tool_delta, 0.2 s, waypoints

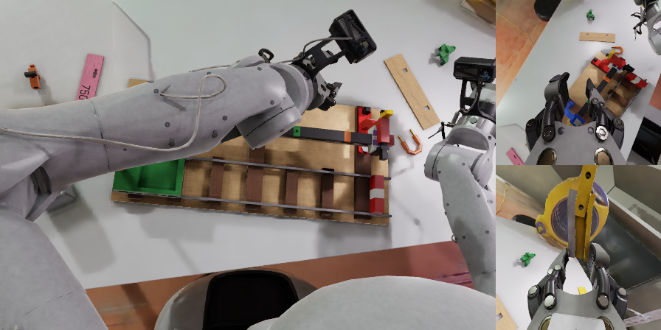R 616 654 390, 46 -17 87, 56 -70 -44, 37. L 229 627 316, 62 62 49, 56 8 -82, 29. Camera 868, 13 96 24, 99 -14 0

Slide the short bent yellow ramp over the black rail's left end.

R520485485501528480463 L514515504509492496501
